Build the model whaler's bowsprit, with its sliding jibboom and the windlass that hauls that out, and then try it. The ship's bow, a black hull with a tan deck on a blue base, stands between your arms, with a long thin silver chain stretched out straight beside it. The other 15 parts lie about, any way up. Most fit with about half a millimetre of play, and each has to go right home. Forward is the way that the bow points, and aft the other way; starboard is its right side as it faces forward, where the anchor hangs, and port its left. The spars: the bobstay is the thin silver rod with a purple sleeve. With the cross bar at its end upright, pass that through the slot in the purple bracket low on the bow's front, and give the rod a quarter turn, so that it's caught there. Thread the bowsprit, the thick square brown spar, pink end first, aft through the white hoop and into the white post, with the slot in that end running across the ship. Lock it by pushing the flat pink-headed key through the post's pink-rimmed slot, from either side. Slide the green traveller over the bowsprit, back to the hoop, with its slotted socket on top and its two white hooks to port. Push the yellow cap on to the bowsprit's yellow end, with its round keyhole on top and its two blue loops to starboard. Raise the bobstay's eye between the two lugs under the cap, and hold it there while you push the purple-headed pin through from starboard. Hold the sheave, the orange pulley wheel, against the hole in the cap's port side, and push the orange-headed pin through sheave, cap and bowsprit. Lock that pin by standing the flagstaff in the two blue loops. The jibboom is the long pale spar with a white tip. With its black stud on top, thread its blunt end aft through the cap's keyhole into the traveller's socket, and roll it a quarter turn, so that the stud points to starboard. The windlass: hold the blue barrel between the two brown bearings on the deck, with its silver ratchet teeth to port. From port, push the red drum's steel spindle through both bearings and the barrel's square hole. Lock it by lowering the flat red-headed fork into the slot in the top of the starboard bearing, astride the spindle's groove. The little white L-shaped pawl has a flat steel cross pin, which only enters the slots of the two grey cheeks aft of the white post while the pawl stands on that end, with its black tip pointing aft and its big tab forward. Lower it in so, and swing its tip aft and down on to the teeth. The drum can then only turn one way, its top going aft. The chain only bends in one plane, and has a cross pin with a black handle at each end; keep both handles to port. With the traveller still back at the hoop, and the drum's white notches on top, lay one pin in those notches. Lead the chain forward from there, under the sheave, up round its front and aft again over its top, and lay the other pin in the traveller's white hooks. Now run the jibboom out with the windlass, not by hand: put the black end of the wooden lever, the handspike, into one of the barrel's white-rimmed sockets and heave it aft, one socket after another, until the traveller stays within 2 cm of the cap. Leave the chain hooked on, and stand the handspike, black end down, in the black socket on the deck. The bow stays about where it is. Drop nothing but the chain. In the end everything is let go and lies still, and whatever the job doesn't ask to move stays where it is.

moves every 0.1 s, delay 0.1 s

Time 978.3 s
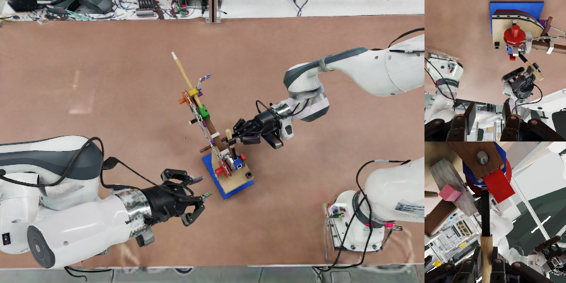C570 R513702321412501452541450424015e633604318 L498660276566565537450501587037e340600252

R502501499
hold
hold
hold
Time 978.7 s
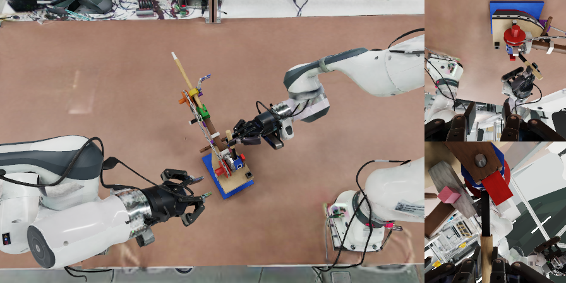C570 R514702320412501452541449424015e633604318 L498660276566565537450501587037e340600252

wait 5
R499499499
R499500498
R499500498
hold
hold
hold
